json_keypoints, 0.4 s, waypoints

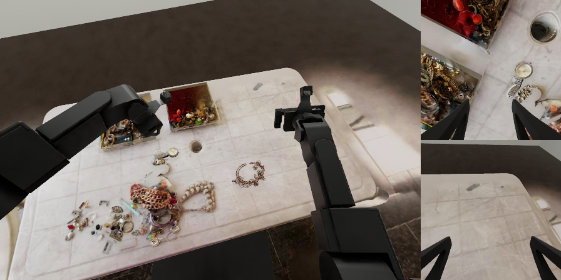R 616 -271 150, 86 -9 -50, -2 -99 15, 99. L 572 208 118, 17 -9 -98, -77 -63 -8, 52. Base. Camera 217 27 650, 50 -2 -87, -2 -100 1
{"right": {"points": [512.5, -259.3, 209.9, 617.2, -211.6, 141.3, 614.5, -329.4, 158.5]}, "left": {"points": [551.1, 219.1, 236.2, 543.9, 185.8, 115.6, 599.5, 231.1, 121.2]}, "base": [0.0, 0.0, 0.000]}

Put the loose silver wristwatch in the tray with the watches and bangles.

{"right": {"points": [512.5, -259.3, 209.9, 617.2, -211.5, 141.3, 614.5, -329.3, 158.5]}, "left": {"points": [535.9, 183.4, 235.2, 520.6, 147.9, 115.9, 581.1, 187.7, 118.3]}}
